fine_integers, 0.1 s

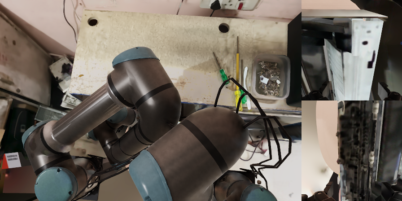R 96 -95 -162, -3 -26 -96, 100 -2 -3, 88. L 255 39 -176, -1 -46 -89, 100 -4 1, 88. Camera 146 15 893, 21 4 -98, 9 -100 -2
9647,-9480,-16172,21143,20730,-3125,8759,25502,3868,-17597,19895,19115,-4752,8760

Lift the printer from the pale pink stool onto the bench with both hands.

9653,-9572,-17690,21156,20712,-3107,8760,25490,3951,-19119,19876,19131,-4743,8760
